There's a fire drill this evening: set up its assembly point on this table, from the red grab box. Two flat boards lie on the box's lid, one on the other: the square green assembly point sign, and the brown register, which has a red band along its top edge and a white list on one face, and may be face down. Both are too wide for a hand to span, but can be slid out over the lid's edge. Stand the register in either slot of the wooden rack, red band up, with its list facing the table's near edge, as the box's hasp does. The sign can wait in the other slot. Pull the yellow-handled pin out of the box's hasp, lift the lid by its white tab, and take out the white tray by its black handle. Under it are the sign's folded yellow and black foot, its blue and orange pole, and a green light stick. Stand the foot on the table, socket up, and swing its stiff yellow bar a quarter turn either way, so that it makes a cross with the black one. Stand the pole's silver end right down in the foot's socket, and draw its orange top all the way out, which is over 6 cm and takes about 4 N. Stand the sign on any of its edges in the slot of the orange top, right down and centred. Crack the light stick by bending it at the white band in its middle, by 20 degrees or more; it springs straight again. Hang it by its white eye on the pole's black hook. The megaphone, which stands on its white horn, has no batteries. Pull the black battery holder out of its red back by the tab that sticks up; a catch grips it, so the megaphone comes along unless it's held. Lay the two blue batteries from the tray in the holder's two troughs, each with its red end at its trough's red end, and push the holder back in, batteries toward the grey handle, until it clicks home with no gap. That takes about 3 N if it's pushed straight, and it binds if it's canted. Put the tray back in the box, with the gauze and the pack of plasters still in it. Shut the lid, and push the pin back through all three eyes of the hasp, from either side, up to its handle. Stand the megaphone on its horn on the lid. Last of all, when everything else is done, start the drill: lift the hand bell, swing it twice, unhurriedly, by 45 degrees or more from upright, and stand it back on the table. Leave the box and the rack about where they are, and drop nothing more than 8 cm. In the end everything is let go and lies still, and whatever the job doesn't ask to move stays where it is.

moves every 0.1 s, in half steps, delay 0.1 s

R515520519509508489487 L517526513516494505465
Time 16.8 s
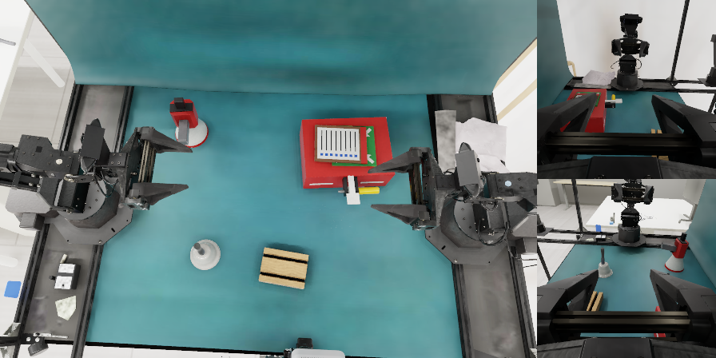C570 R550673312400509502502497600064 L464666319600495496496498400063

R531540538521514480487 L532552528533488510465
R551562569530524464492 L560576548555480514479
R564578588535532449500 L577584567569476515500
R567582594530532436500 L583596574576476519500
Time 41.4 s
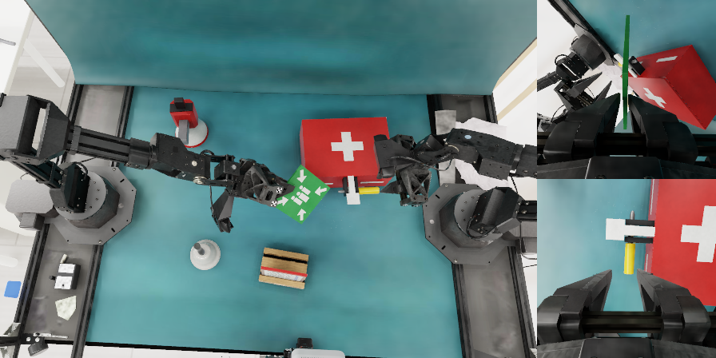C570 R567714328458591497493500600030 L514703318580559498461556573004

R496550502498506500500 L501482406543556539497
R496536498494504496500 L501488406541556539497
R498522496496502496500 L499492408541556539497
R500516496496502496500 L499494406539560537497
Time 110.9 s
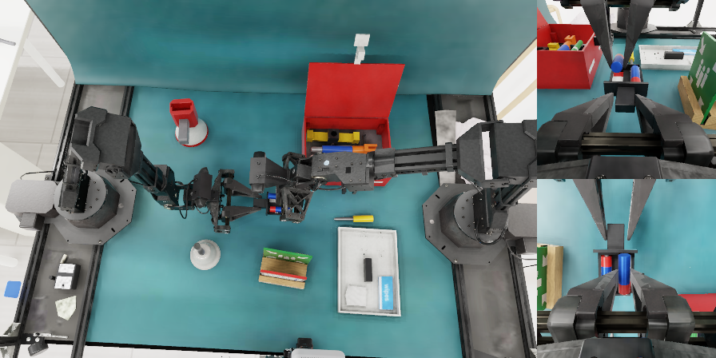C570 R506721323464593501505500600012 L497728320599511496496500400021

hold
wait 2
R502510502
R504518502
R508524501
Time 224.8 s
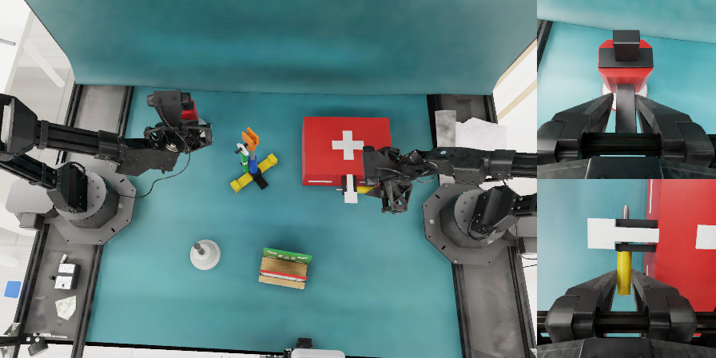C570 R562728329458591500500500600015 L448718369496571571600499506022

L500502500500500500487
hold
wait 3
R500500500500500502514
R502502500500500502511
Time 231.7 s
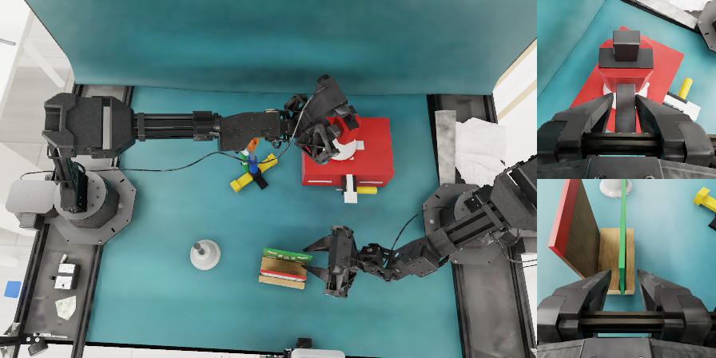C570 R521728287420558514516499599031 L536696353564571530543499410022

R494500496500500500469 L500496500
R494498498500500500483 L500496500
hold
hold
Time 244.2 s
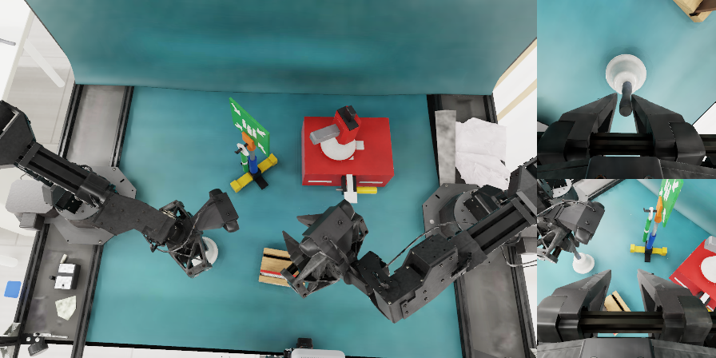C570 R511664292444559559572500569032 L461709293511599506547500411012

L543426519521502454490
L556448524530502440490
L564452530535504427490
L564446532541504421490
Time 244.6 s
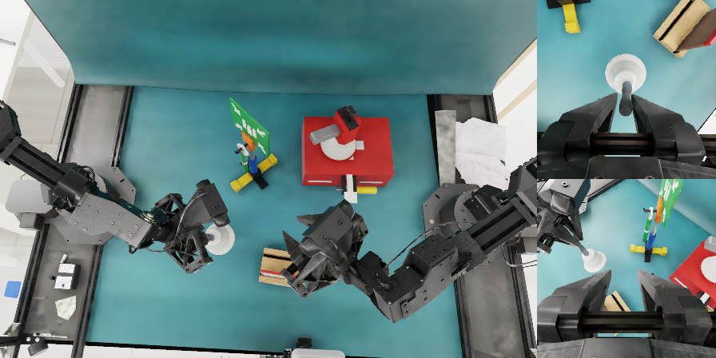C570 R511664292444559559572500569032 L469700297541588521548499412012

L560442528543504423490
L554442524545506429490
L541444519538506441490
L531448514533504452490
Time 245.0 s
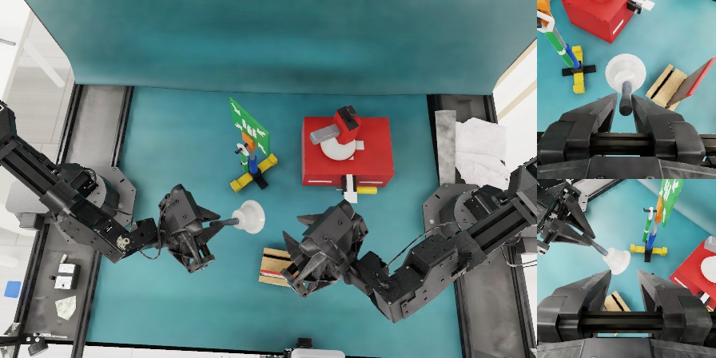C570 R511664292444559559572500569032 L478692301574556537546498411012

L519460511522502466490
L513472507517500479490
L506484504509500491490
L504492502506500496490
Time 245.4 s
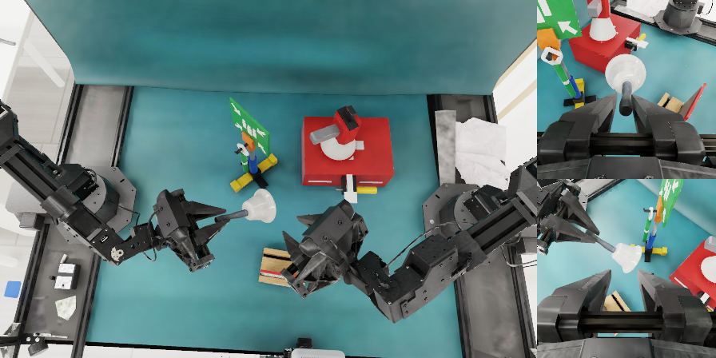C570 R511664292444559559572500569032 L480688302581542541545499411012

L502494502
L502496502
L502494502
L504494502
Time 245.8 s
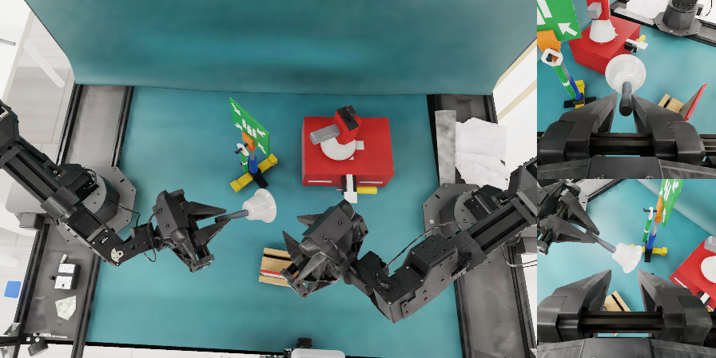C570 R511664292444559559572500569032 L480688302581541541545499411012

L502492502
L502492504
L502494502
L502494502
L502496500
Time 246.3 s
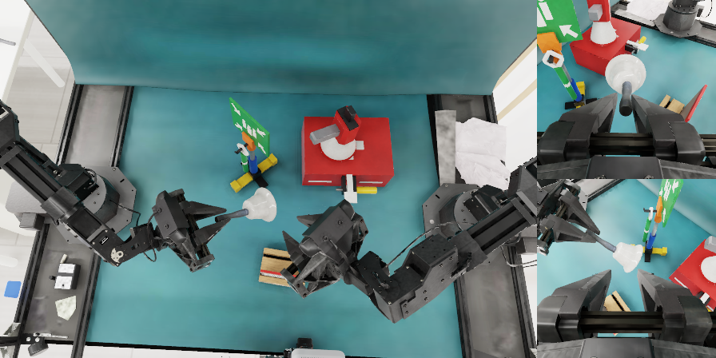C570 R511664292444559559572500569032 L480688302581540542545500411012

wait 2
L500498498491500509490
L496498494483500515490
L485516491472498534490
L475534492467498550490
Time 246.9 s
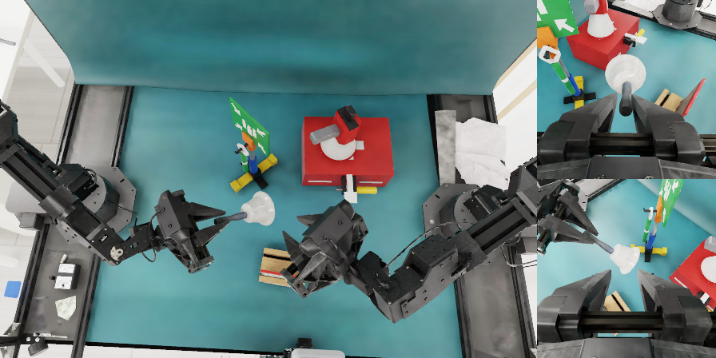C570 R511664292444559559572500569032 L479689301577552538544500410012

L465550484460496565490
L454558479459494571490
L448550472457494571490
L444540468457494571490
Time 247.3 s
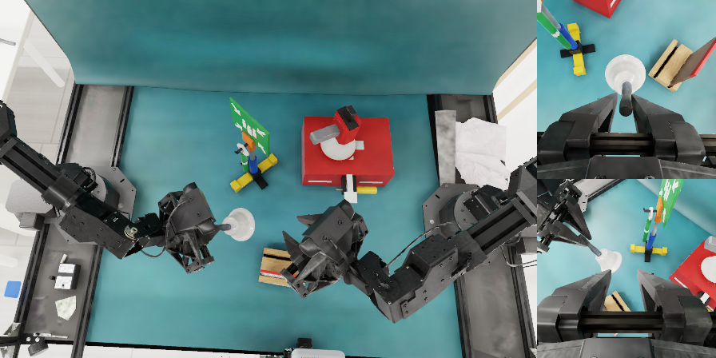C570 R511664292444559559572500569032 L471699298547585525544502410012

L450524467460494561490
L454514469464494555490
L470506476474496536490
L483500485483496519490
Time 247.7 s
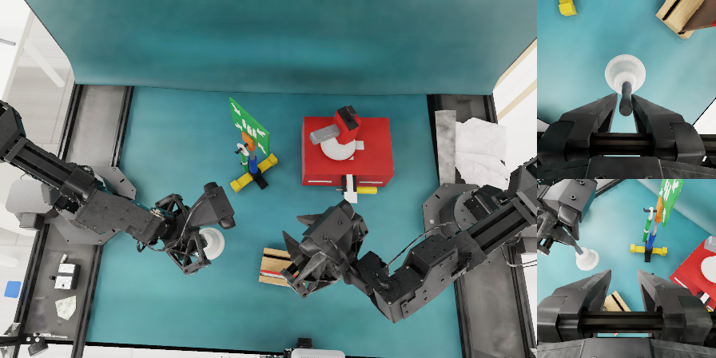C570 R511664292444559559572500569032 L462703293514599509545502411012

L497496488488496507490
L503496492492498501490
L514492503501498488490
L521488513506498475490
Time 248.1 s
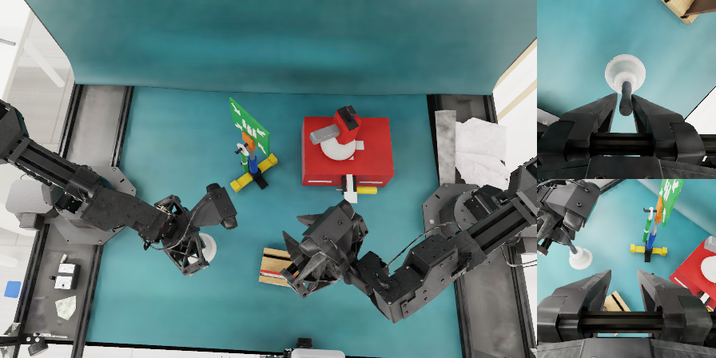C570 R511664292444559559572500569032 L462703293512599507545501411012

L537480519517500455490
L548476523526502440490
L556462524533502427490
L560452526539504423490
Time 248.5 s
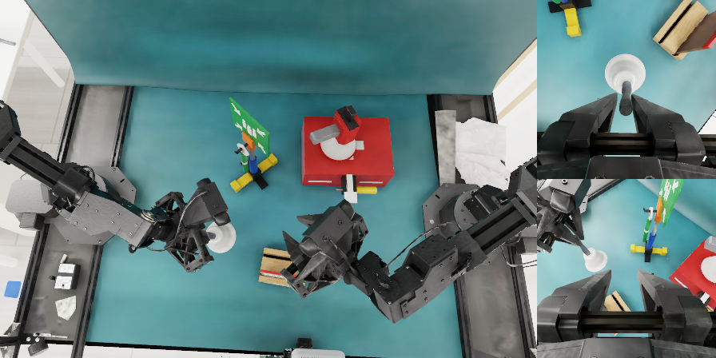C570 R511664292444559559572500569032 L470699297542588522548499412012

L554450524541504425490
L548450523541506429490
L535452518534506443490
L527458510529506454490
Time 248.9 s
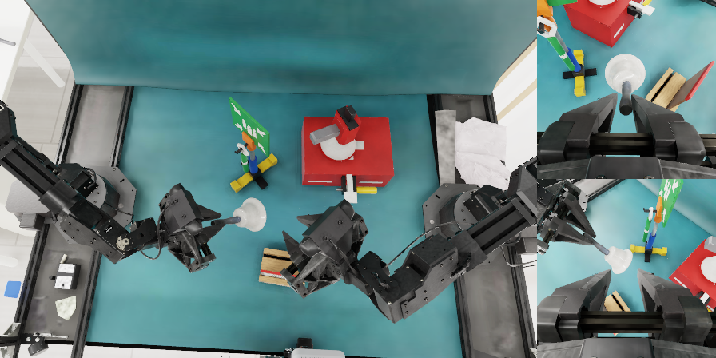C570 R511664292444559559572500569032 L479691301574555538547498412012

L515472509520502471490
L506486506515502483490
L502498502508502493490
L498506500
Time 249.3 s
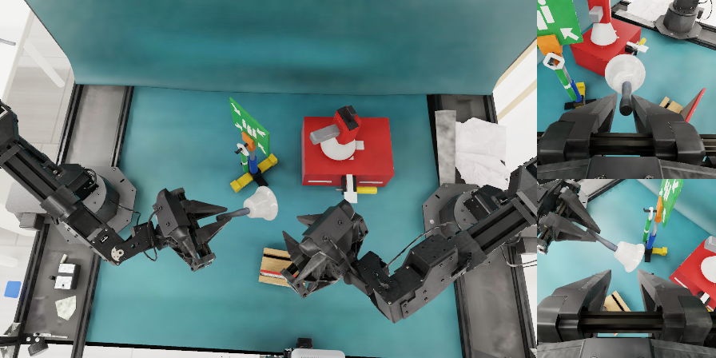C570 R511664292444559559572500569032 L481686302582540542546499411012

L498508502
L496506502
L496506500
L496506502
L496506502
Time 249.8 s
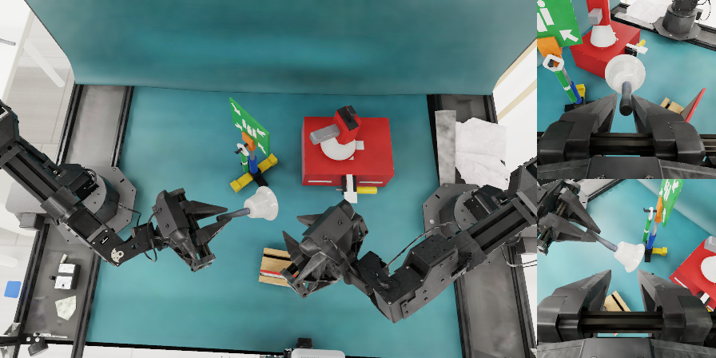C570 R511664292444559559572500569032 L481687302582540542545500411012

L498504502
hold
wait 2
L498502498491500509490
L494504496483498517490
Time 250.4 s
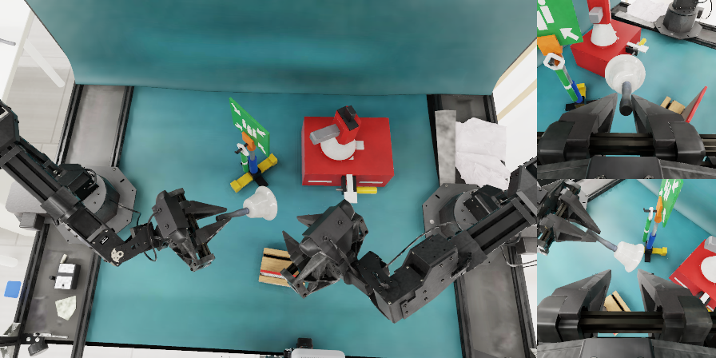C570 R511664292444559559572500569032 L480688302581542541545501411012

L485516489472498536490
L477530488465498551490
L467544482460496563490
L458550477459494569490
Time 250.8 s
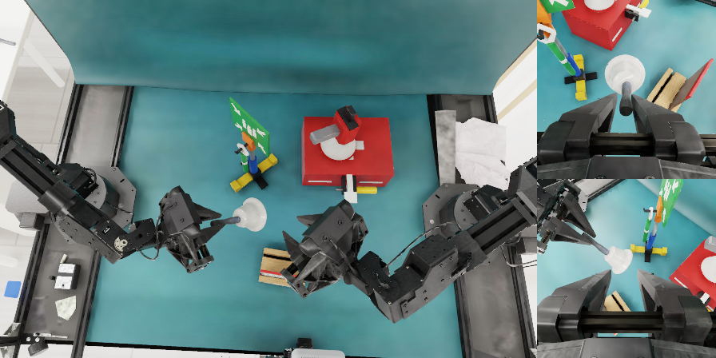C570 R511664292444559559572500569032 L475695300564570533544501410012

L452544469457496571490
L447534464457496569490
L453520465460494559490
L460508469465494549490
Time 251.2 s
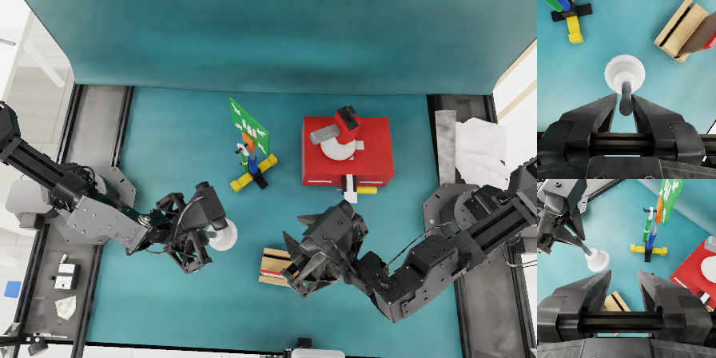C570 R511664292444559559572500569032 L465703295527595516545502411012

L476500476474496532490
L487496481481496521490
L495522488489498511490
L500550494494498504490
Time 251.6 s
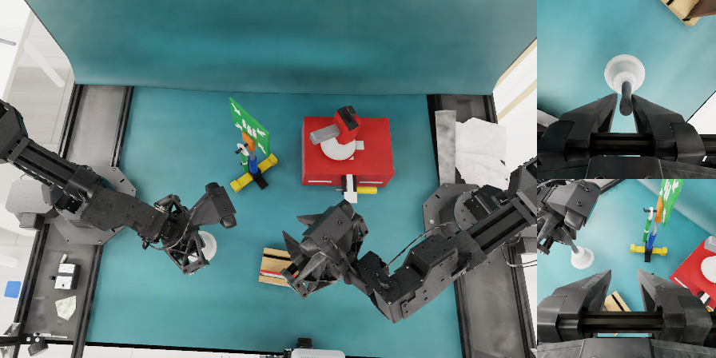C570 R511664292444559559572500569032 L460704292510599506546501411012

L504566498
L504570500
L504558502
L504546502
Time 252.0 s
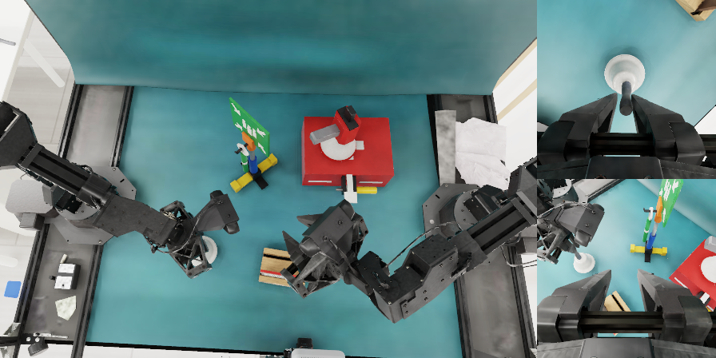C570 R511664292444559559572500569032 L460716292509599506545501411012

L504530500
L504522502
L504512500
L502506498
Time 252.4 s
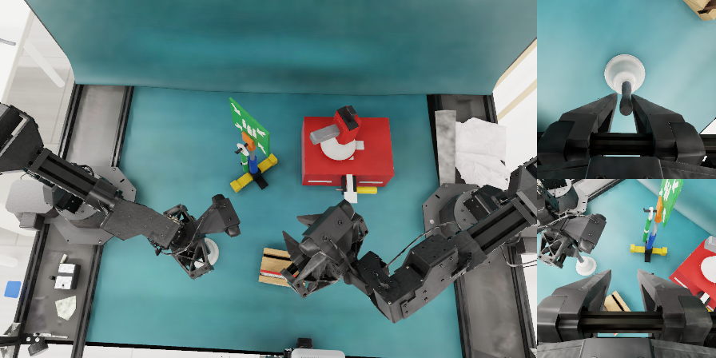C570 R511664292444559559572500569032 L461720292510599506545501411012

L500504498
L500506498
L500504498
L500506498
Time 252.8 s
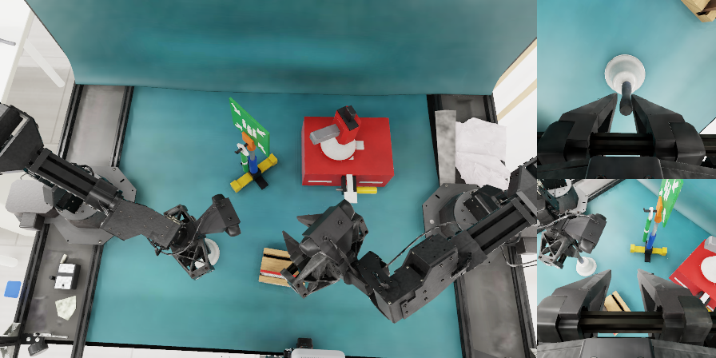C570 R511664292444559559572500569032 L461720292510599506546500411012

L500506498
L498506498
L498504500
hold
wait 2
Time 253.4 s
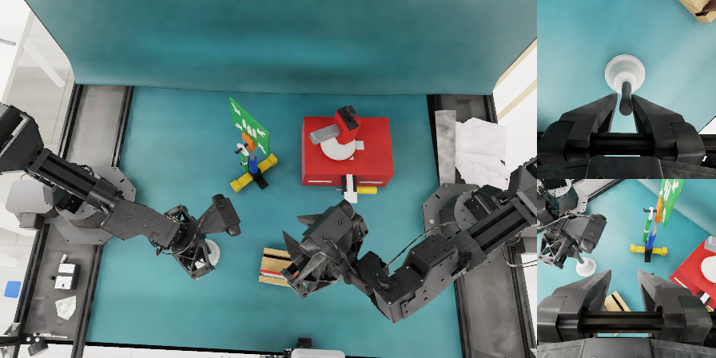C570 R511664292444559559572500569032 L461720292510599505546500411012

hold
L498502500498500500529
L498502500500502500529
L504462500500500496521
L510420497498500494500
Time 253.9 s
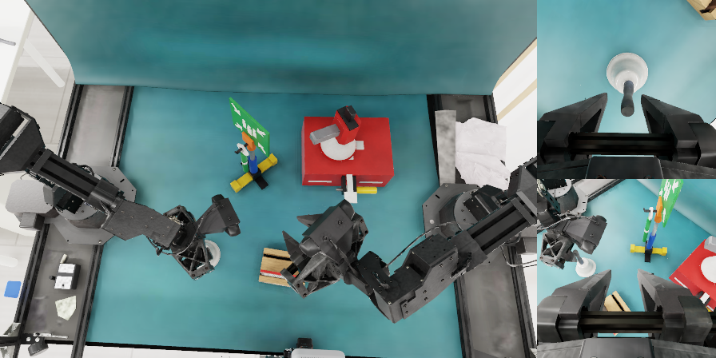C570 R511664292444559559572500569032 L460721292508600505547501412039

L512394497498500494500
L510390497500502496500
L506412500
L504432500
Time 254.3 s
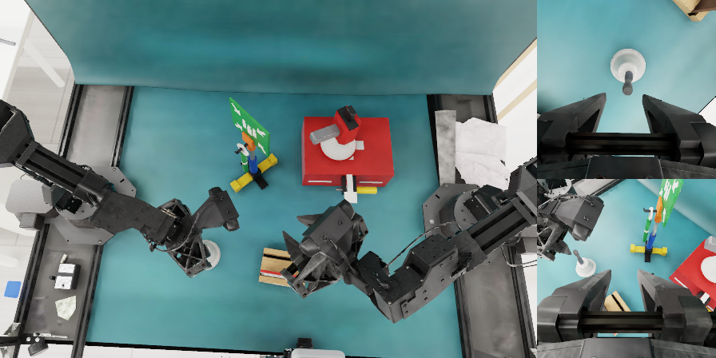C570 R511664292444559559572500569032 L460706292508600506547502412039

L506454498
L506470498
L508480497
L508480497
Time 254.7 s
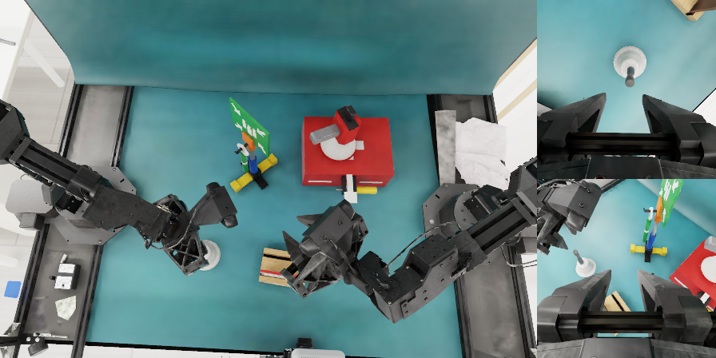C570 R511664292444559559572500569032 L460703292507600506547502412039

L508480495
L510480497
L506486498
L504492500
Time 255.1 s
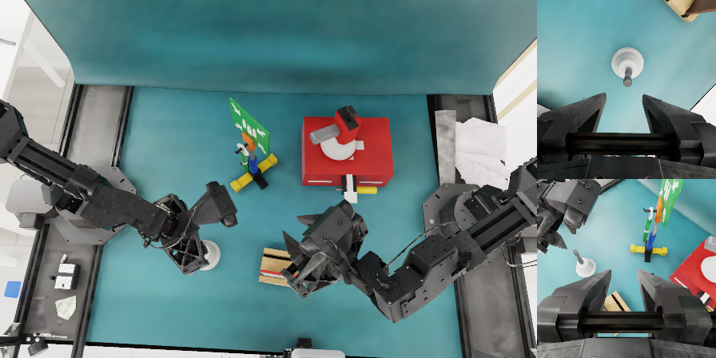C570 R511664292444559559572500569032 L460701292510599505546500411039

L502496500
hold
hold
hold
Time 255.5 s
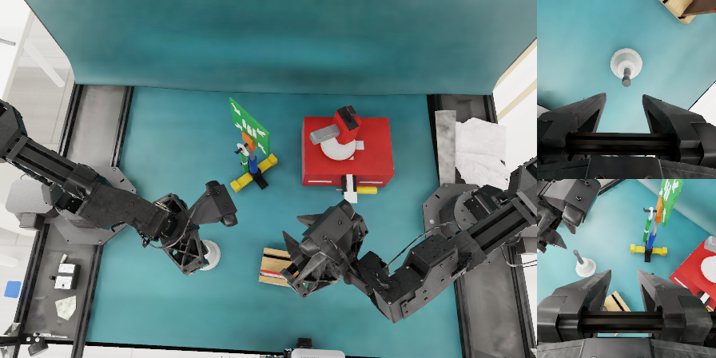C570 R511664292444559559572500569032 L461701292510599505546500411039

hold
hold
hold
hold
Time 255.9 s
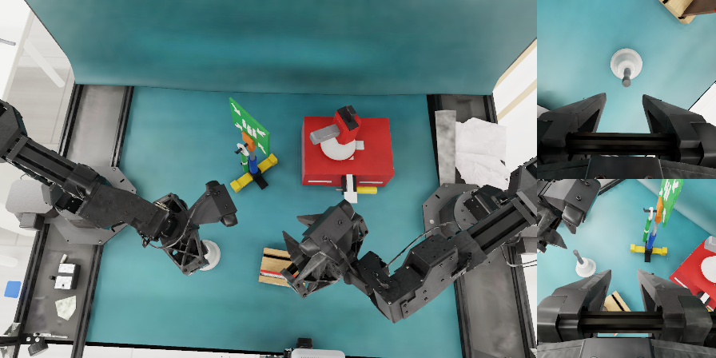C570 R511664292444559559572500569032 L461701292510599505546500411039

hold
hold
hold
hold
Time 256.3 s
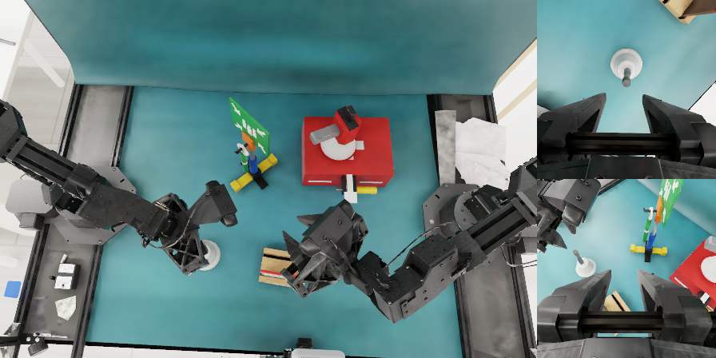C570 R511664292444559559572500569032 L461701292510599505546500411039

hold
hold
hold
hold
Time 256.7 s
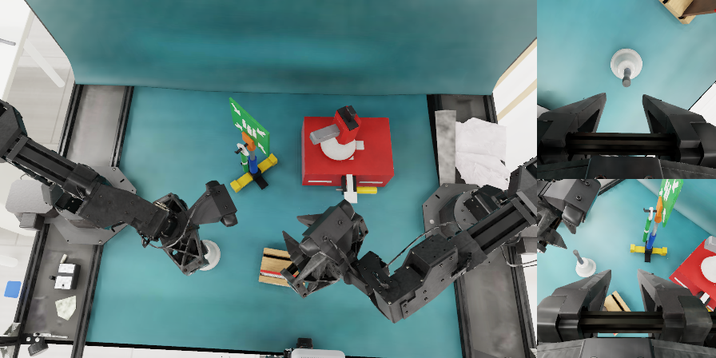C570 R511664292444559559572500569032 L461701292510599505546500411039

done
